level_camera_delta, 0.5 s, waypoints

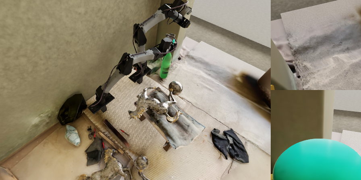R 285 777 1064, 44 15 89, 90 0 -45, 63. L 387 655 1146, 74 56 37, 45 0 -89, 69. Camera 1197, 0 80 60, 100 0 0

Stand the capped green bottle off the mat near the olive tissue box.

R505511504501503501459 L500500500500500500501
